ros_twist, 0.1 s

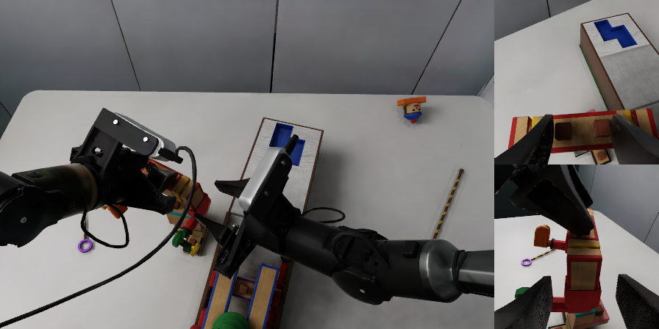R 225 57 207, 51 82 -27, 86 -49 13, 50. L 268 145 229, 65 -39 -66, -50 -87 3, 45. Camera -35 5 665, 58 1 -81, 1 -100 0

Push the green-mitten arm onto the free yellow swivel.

right_twist: {linear: {x: -0.009, y: -0.014, z: 0.007}, angular: {x: 0.00, y: 0.00, z: 0.00}}
right_gripper: {position: 0.049}
left_twist: {linear: {x: 0.000, y: 0.000, z: 0.000}, angular: {x: 0.00, y: 0.00, z: 0.00}}
left_gripper: {position: 0.030}
